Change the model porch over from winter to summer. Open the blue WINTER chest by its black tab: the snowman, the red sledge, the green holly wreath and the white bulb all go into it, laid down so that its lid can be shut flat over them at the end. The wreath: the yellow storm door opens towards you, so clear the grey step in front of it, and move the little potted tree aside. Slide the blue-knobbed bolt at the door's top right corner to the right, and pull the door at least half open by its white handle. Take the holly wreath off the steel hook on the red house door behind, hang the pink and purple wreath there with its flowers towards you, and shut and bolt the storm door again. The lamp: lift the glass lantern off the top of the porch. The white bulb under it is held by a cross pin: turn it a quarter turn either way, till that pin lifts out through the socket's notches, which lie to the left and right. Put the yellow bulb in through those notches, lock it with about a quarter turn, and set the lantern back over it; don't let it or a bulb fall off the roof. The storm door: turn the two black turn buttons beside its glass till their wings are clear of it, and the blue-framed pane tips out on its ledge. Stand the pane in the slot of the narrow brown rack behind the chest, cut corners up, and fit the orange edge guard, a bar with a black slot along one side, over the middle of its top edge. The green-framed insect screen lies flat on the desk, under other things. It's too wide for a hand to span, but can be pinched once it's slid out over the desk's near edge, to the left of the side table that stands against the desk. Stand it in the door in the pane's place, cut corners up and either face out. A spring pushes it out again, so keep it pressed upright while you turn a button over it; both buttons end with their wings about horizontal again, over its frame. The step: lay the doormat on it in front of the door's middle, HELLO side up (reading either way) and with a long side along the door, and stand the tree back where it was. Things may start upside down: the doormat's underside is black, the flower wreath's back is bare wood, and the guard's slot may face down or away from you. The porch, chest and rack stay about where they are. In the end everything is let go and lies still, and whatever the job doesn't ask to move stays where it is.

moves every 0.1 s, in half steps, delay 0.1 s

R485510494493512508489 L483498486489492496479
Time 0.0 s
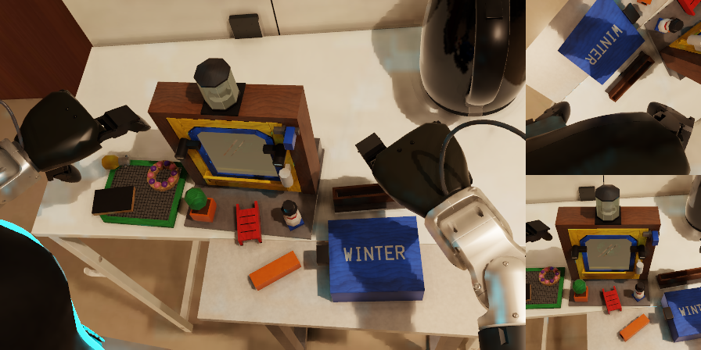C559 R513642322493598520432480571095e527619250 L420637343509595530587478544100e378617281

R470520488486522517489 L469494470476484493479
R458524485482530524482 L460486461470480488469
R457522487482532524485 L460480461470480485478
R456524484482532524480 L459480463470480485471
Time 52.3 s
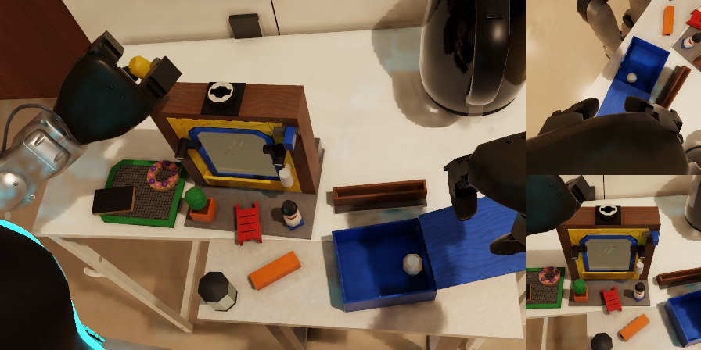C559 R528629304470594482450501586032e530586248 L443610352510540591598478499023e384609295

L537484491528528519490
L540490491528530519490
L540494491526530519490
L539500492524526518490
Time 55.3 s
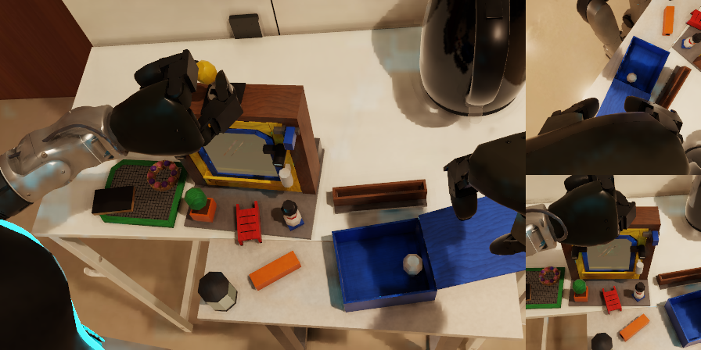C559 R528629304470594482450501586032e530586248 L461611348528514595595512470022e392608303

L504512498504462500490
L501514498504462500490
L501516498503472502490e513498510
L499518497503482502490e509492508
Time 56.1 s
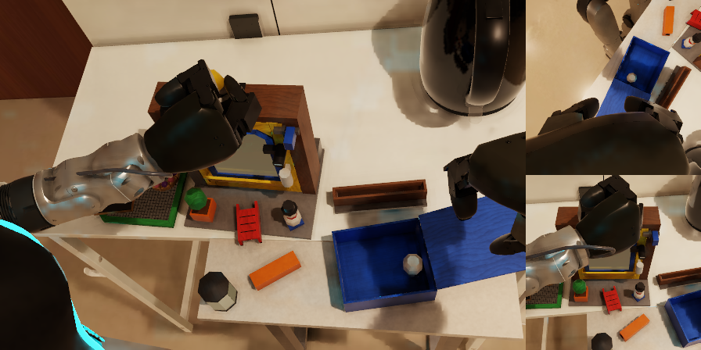C559 R528629304470594482450501586032e530586248 L462615348503512599599512496022e395609304

L500508500
L501508498
L501506498e499494502
L501506498e499494502
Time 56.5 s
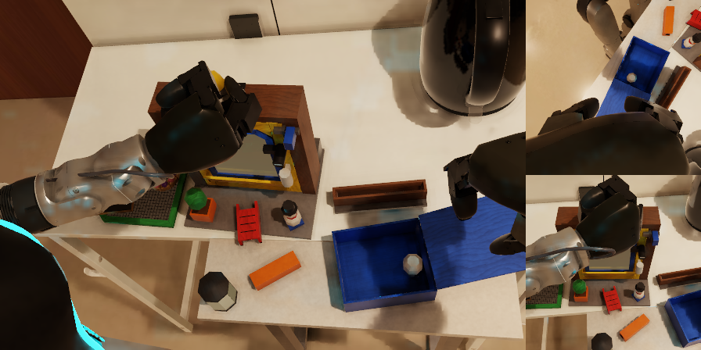C559 R528629304470594482450501586032e530586248 L462615348503511599599512496022e395609304

L501506498
L498506499
L498506499
L500504500
L500504500
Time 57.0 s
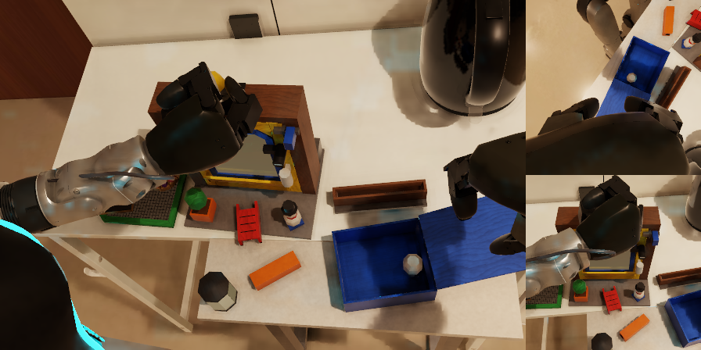C559 R528629304470594482450501586032e530586248 L462615348503511599599512496022e395609304

L500504500
L500504500
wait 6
L498502496
L496504491
L496504486e495486501
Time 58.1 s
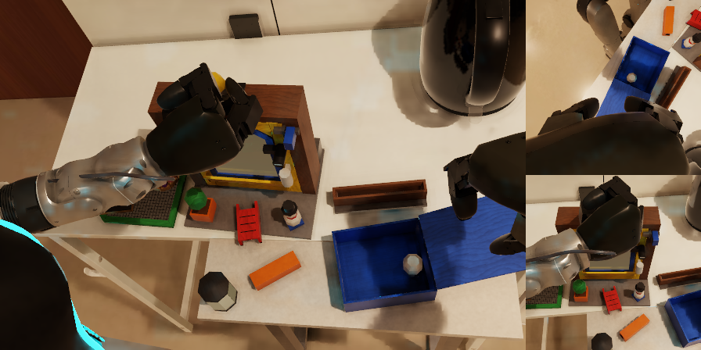C559 R528629304470594482450501586032e530586248 L462616347503511599599513495022e395608305

L497504485e495484501
L500502493492500498490
L504496498484502495490
L503494502478502499490
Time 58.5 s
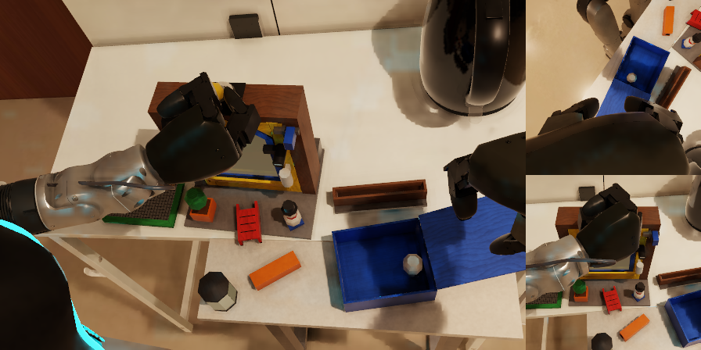C559 R528629304470594482450501586032e530586248 L461617346502515599599515496021e395606305

L502496504477500500490
L501496505478500499490
L503498506478500499490
L503498506478500499490
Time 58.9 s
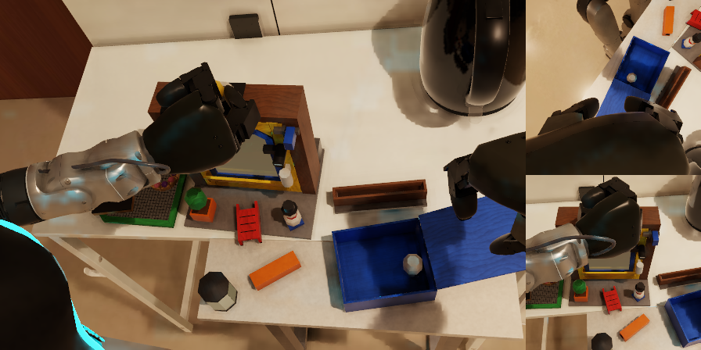C559 R528629304470594482450501586032e530586248 L461617347502527596599515493021e395603306

L504498505478502499490
L504500505479504500490
L503502506482508499490
L505502507484508500490
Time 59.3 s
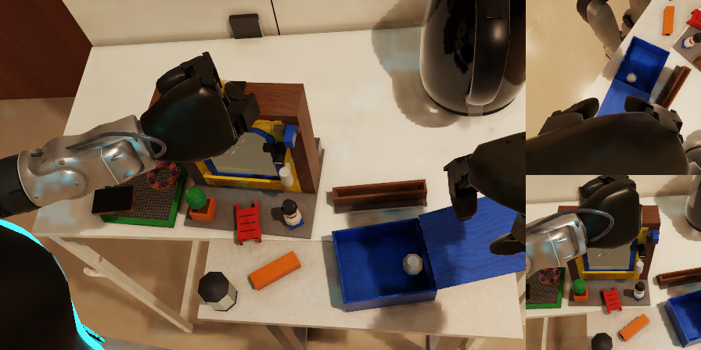C559 R528629304470594482450501586032e530586248 L461617348504538593598515490021e395601306

L503502506484508500490
L502504504488506500490
L503504499491504499490
L503504499
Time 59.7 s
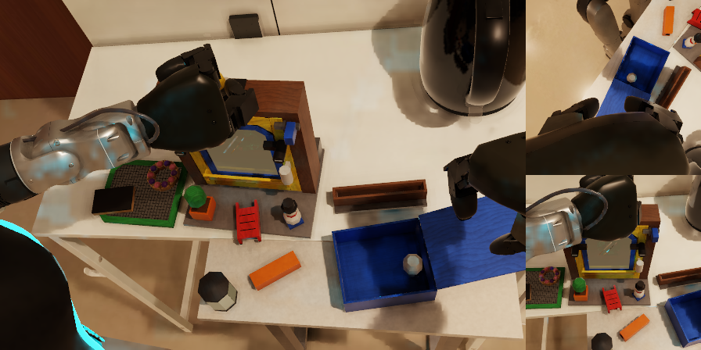C559 R528629304470594482450501586032e530586248 L462616349507543590598515486021e395599306

L504504498
L504504498
L501504498
L501504498
L504504498
L503504499
L501504498
L504504498
L504504498
L501504498
L502508497
L504514498
L503514499
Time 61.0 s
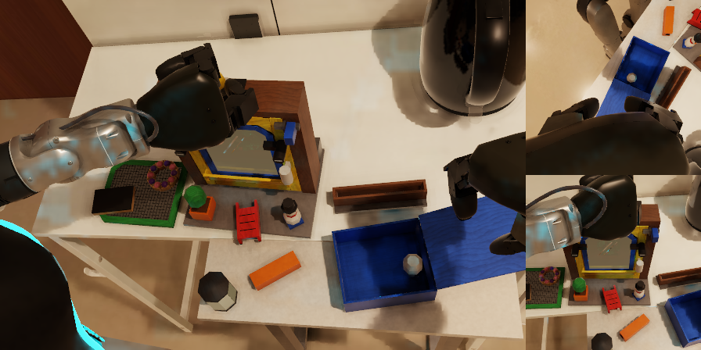C559 R528629304470594482450501586032e530586248 L462616349507543590598515485021e395599306

L501512498
L502512497
L502512497
L502512497
L502512497
L502512497
L502512497
L502512497
L502512497
L502512497
L502512497
L502512497
L502510497497516501490
L501506498497530501490
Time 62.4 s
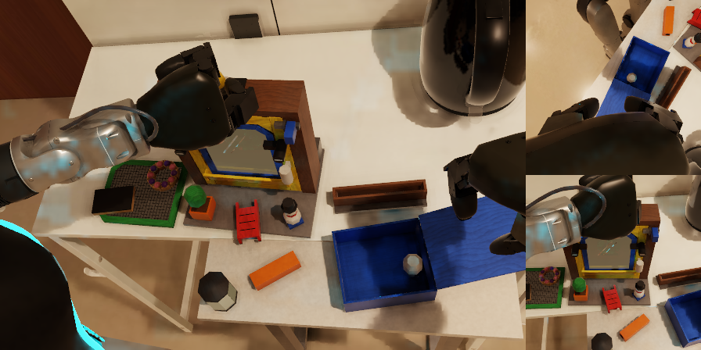C559 R528629304470594482450501586032e530586248 L462616349509543590598514484021e395599306

L501504498497540501490
L502502501497542501490
L501502503499542502490
L498502503499542502490
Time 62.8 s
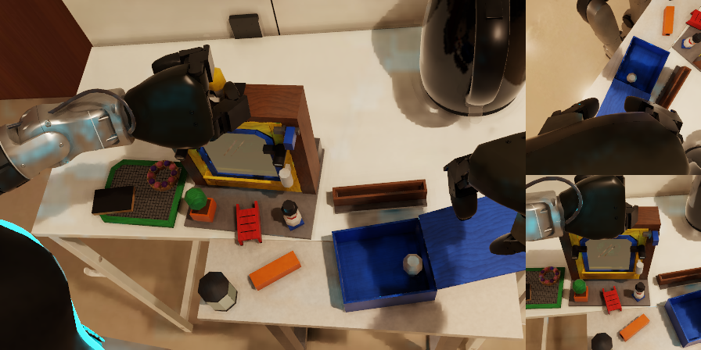C559 R528629304470594482450501586032e530586248 L462617349532544584590514459020e395597306

L498502503500542500490
L498502503500542500490
L498502503501540503490
L497502505501540503490
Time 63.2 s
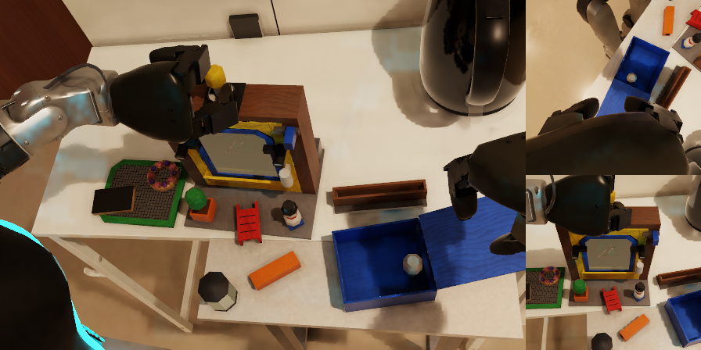C559 R528629304470594482450501586032e530586248 L461617349553544573576513436020e398596308

L495504504501540503490
L494504506502540501490
L494502506502524501490
L494502506502508501490
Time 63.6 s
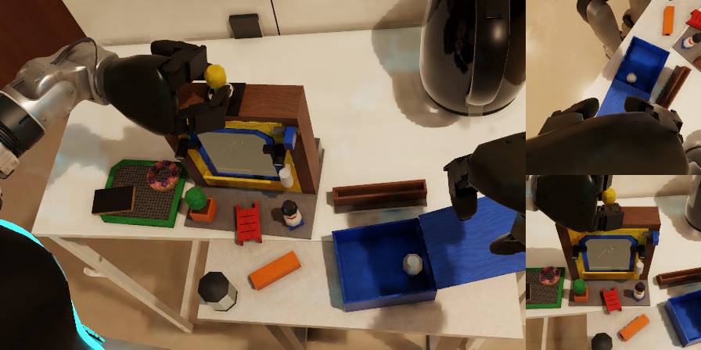C559 R528629304470594482450501586032e530586248 L461617350569544557559512420020e403596310

L497502505
L497502505
L497502505
L498502503
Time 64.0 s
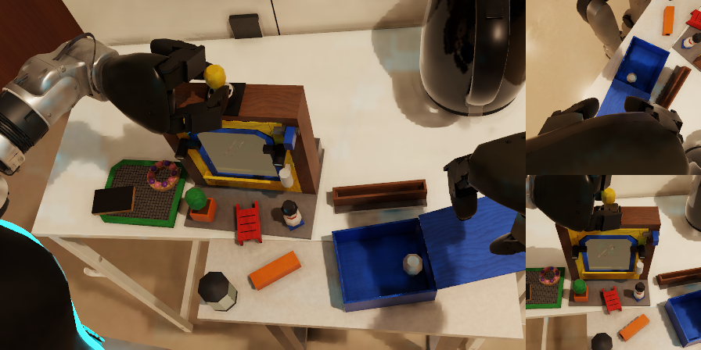C559 R528629304470594482450501586032e530586248 L461617349570544557558512419020e404596311

L498502503
L498502503
L498502503
L498502503
L498502503
L498502503
L498502503
L498502503
L498502503
L498498503
L498494503
L498490503
L498488503
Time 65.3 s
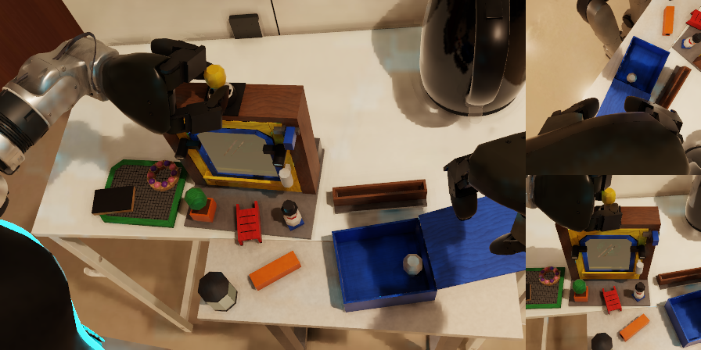C559 R528629304470594482450501586032e530586248 L461617350569545557558513419020e405596311

L498488503
L498488503
L498490503
L498488503
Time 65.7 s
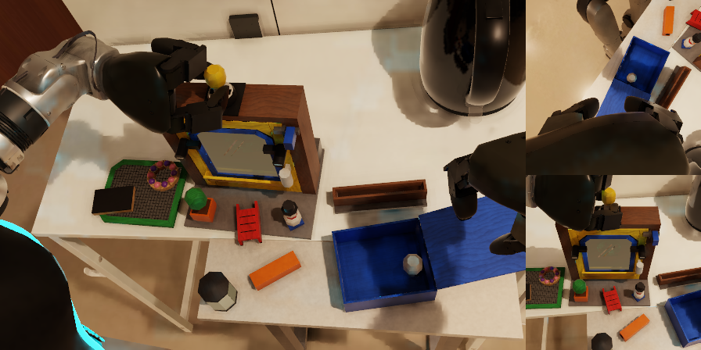C559 R528629304470594482450501586032e530586248 L461617349569546557558513419020e405595311

L498488503
L498490503
L498490503
L499490502
L501492503
L501494503
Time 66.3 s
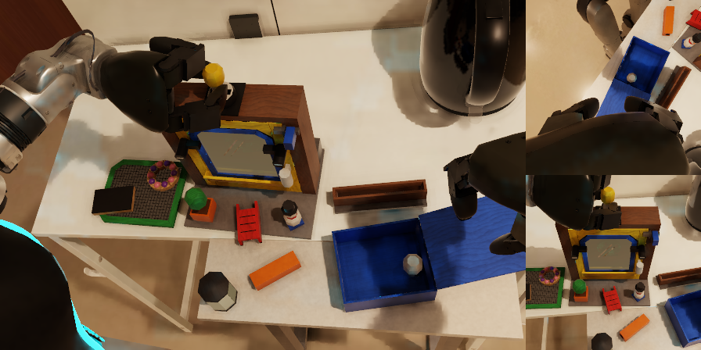C559 R528629304470594482450501586032e530586248 L460616351567545559560515421020e404595310

L506498494
L508500491498506499490
L509500492
L505500496
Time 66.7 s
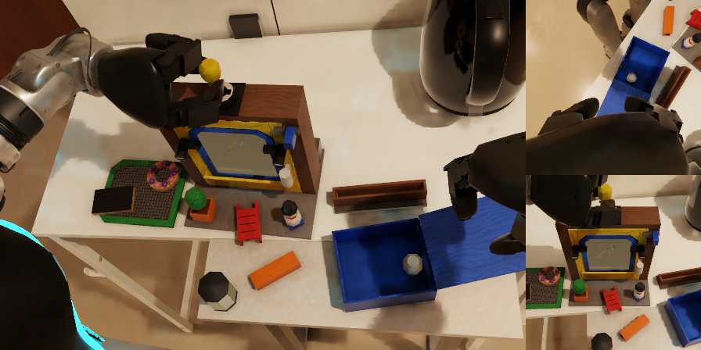C559 R528629304470594482450501586032e530586248 L460616351567545559560514421020e404595310

L504500498
hold
hold
hold
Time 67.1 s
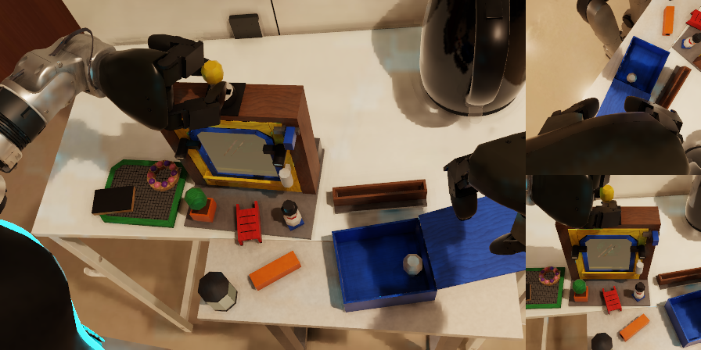C559 R528629304470594482450501586032e530586248 L461616350568545558559514420020e404594310

hold
L500484500501500498490
L500468500504500498490
L499470497512498486490
L498478499520494477490
L500484496527494469490
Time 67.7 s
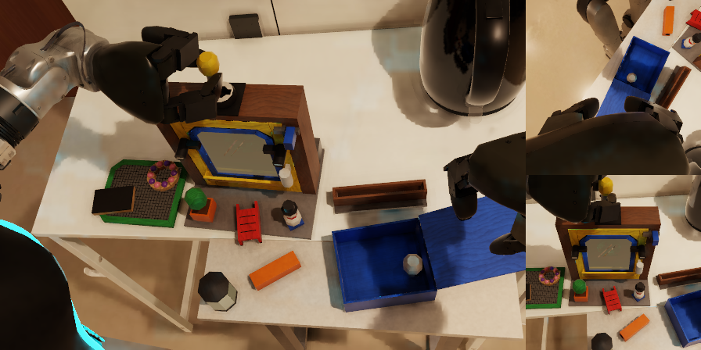C559 R528629304470594482450501586032e530586248 L460612351569538562561516422020e402595310

L503484495530496469490
L503482495531496467490
L502482497532494468490
L499482497532494468490
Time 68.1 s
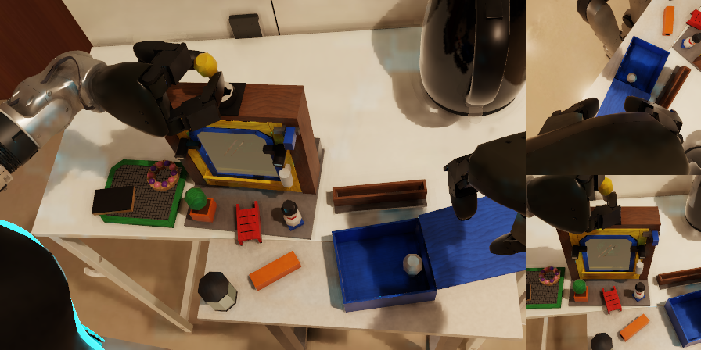C559 R528629304470594482450501586032e530586248 L461611350572514568566516427020e398600308

L498482499534494469490
L498482499532494468490
L499484497531492470490
L497486498531492470490
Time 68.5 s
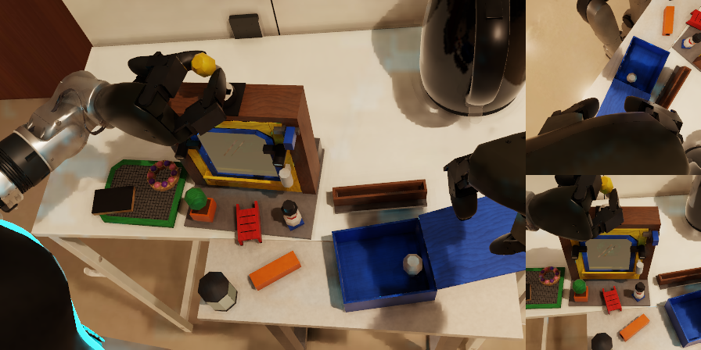C559 R528629304470594482450501586032e530586248 L461610349570489571571517432020e398607307

L497486498531492470490
L494486499531492470490
L494488499533492471490e526522503
L494490499533492471490e532522505
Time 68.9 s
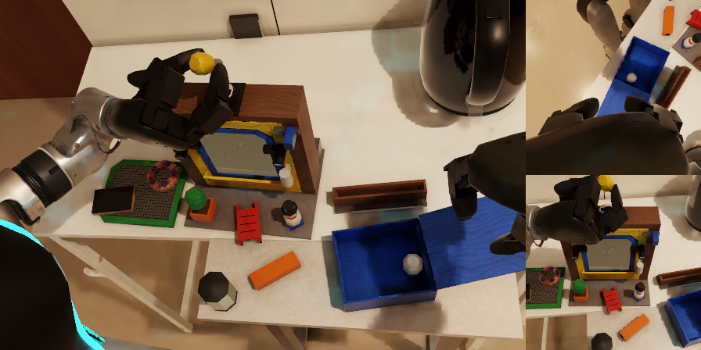C559 R528629304470594482450501586032e530586248 L461608349563463569577516438020e402612306

L492492498529492470490
L491496499518494480490
L490498501508496491490
L492500502
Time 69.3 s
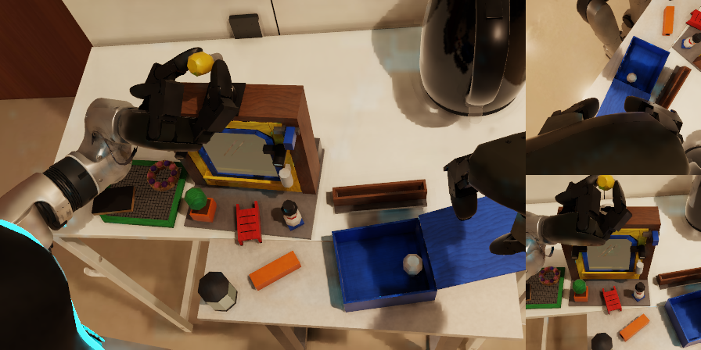C559 R528629304470594482450501586032e530586248 L461607349556447564580514442020e407615307

L496502500
L497504501
L497504501
hold
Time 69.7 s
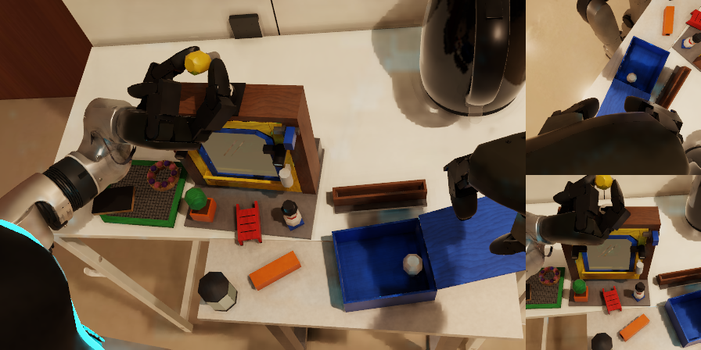C559 R528629304470594482450501586032e530586248 L461607349555447564580514442020e407615307

hold
hold
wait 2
L501502498488492505490
L501506498473484510490
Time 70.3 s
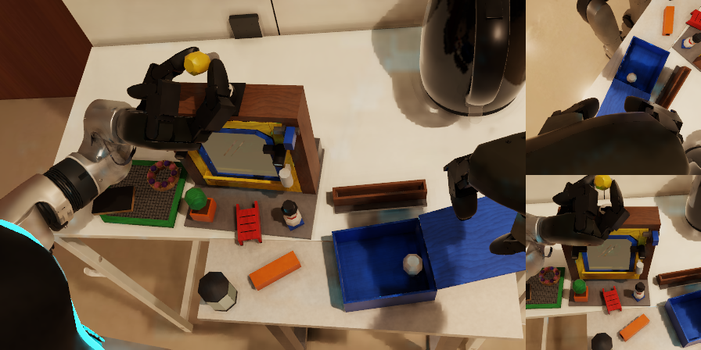C559 R528629304470594482450501586032e530586248 L460606350553448567582511444020e405615306

L506512494465484517490
L515518490462486518490
L513514494462484518490
L510510494462482518490e472448500
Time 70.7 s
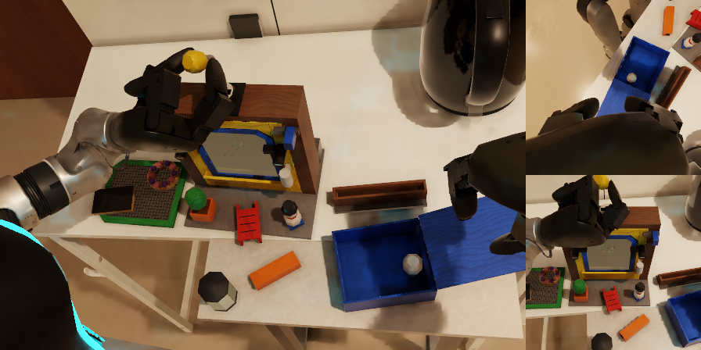C559 R528629304470594482450501586032e530586248 L460608350547469583588507452020e397609305

L507510495462482518490e478446501
L504514498461482517490
L503520499459480516490
L503514499461480517490
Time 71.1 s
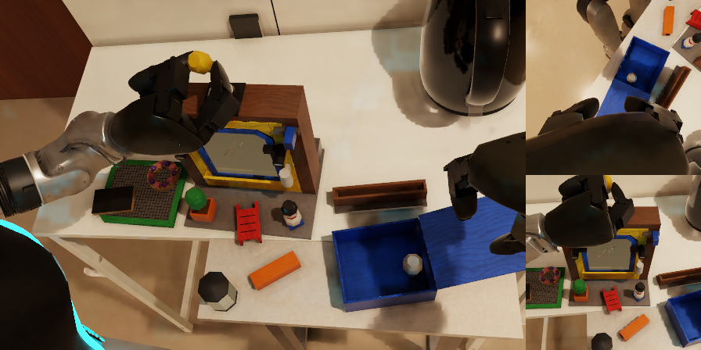C559 R528629304470594482450501586032e530586248 L461609349539494592592506461020e394601305

L503510499461480517490
L501510498461480517490
L500510500461480517490
L499508502463478516490
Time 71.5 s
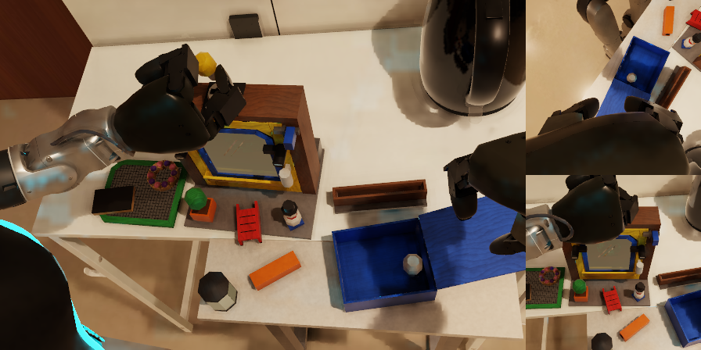C559 R528629304470594482450501586032e530586248 L461611349527520594596507472020e393596305

L499508502470482513490
L499510502475484511490
L499512502487492506490
L501510503
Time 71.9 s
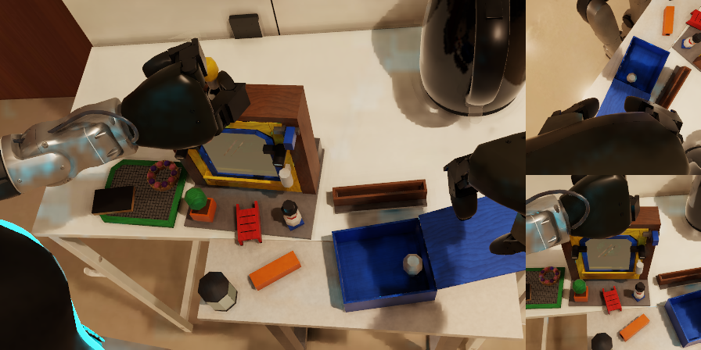C559 R528629304470594482450501586032e530586248 L461613348515537592597510479020e394593306

L501508503
L501506503
L500500504
L500496504
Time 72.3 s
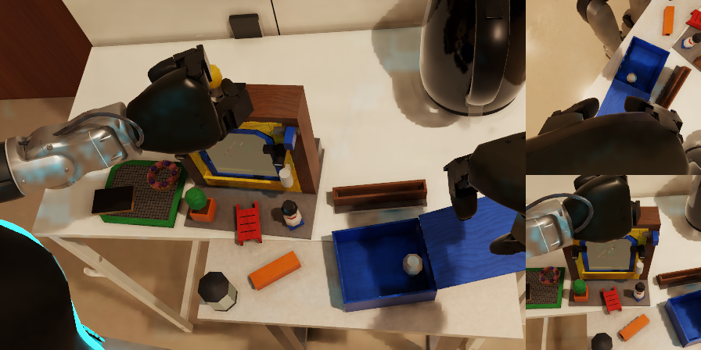C559 R528629304470594482450501586032e530586248 L461615348516539591597510479020e394594306

L500494504
L500494504
L500494504
L501494503
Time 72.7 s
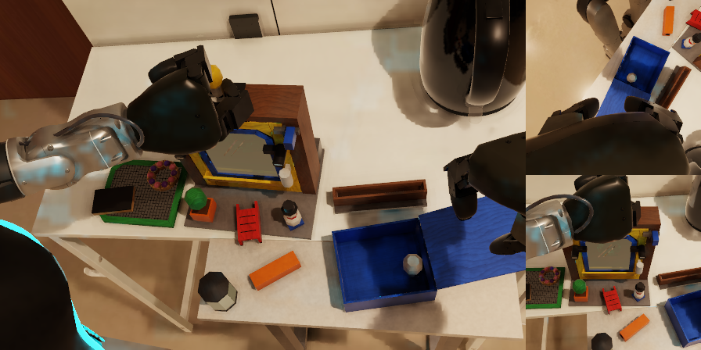C559 R528629304470594482450501586032e530586248 L461615348516538591597510479020e394594306

L501496503
hold
hold
hold
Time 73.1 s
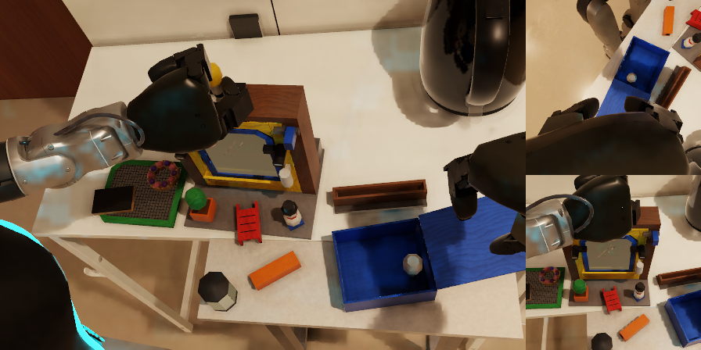C559 R528629304470594482450501586032e530586248 L461615348516537592597510479020e394594306

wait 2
L502502501
L502504504
L501508503
L499512502
L499516502
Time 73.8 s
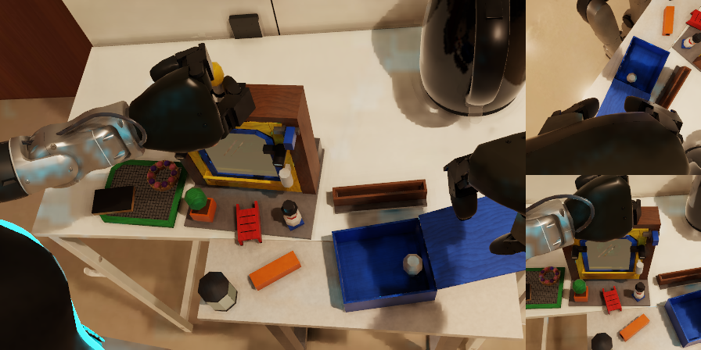C559 R528629304470594482450501586032e530586248 L462615349516537592597510479020e395594306

L500518500
L499512502
L500506500
L500504500
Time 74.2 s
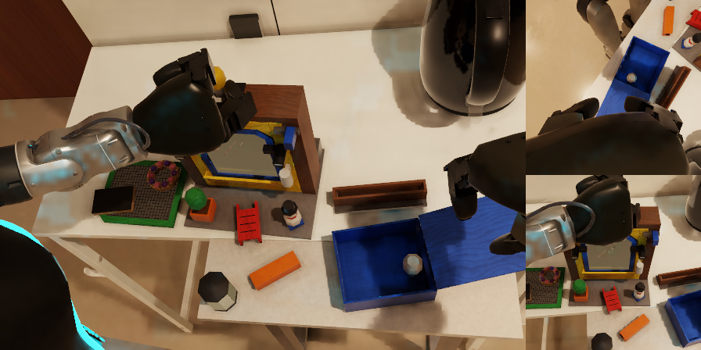C559 R528629304470594482450501586032e530586248 L462617349516536592597510479020e395596306

hold
hold
L498504499
hold
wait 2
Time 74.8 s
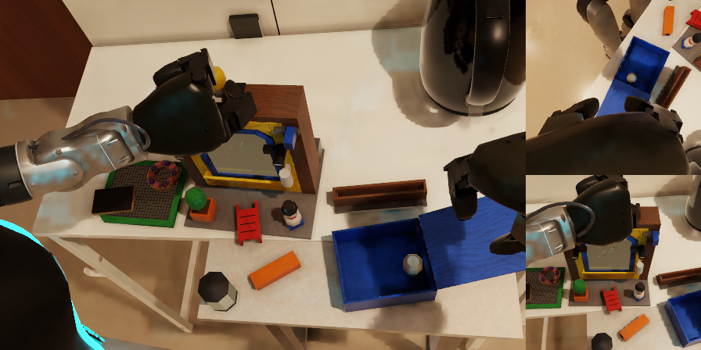C559 R528629304470594482450501586032e530586248 L462617349516536592597509479020e395595306

L500504500499506502490
L500506500499514502490
L500506500499522502490
L500506500497524501490
L500506500497524501490
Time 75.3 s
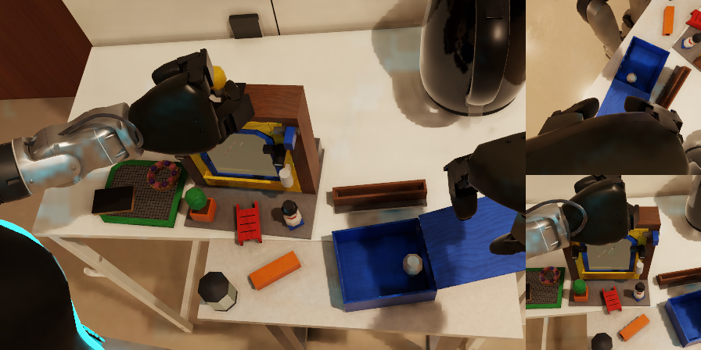C559 R528629304470594482450501586032e530586248 L462617349526535590595510469020e394595306

L498504499496522502490
L498504499496514502490
L498506499495506501490
L498506499
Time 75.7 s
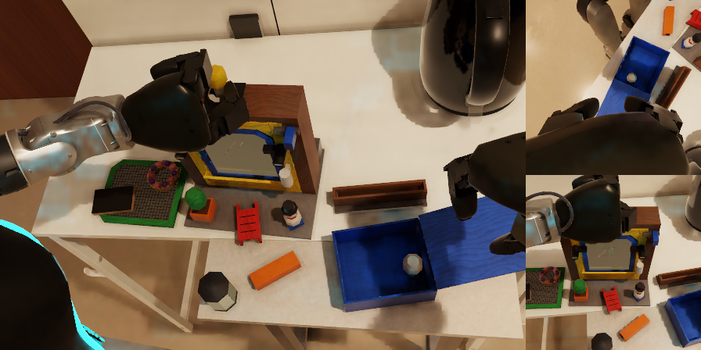C559 R528629304470594482450501586032e530586248 L462617349535535587591510460019e394595306

L498504499
L498504499
L498504499
L498504499
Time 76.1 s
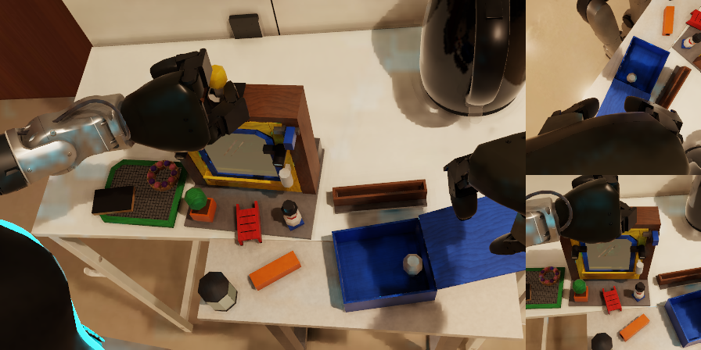C559 R528629304470594482450501586032e530586248 L462617349535536587591509460019e394595306

L498504499
L498504499
L498504499
L498504499
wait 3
L498506499
L498510496
L498510496
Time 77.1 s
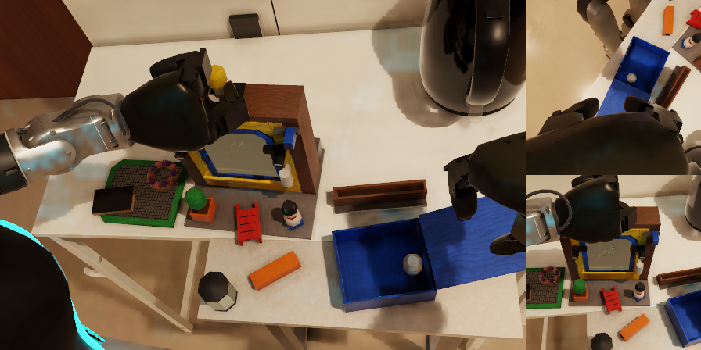C559 R528629304470594482450501586032e530586248 L462617349535536586591509460019e394595306

L497510498
L498508499
L498508499
L498508499
